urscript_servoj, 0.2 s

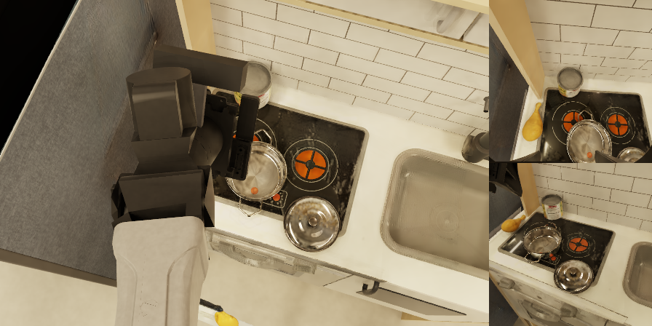R joints 22 82 53 -19 16 13, 343 101 233, 71 -1 -71, 4 -100 5, 64. Camera 149 -3 819, 29 10 -95, 30 -96 -1
servoj([0.3917, 1.4254, 0.9270, -0.3281, 0.2778, 0.2186])
rq_move(34)

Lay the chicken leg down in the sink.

servoj([0.4695, 1.5391, 0.8824, -0.2304, 0.3430, 0.2809])
rq_move(35)
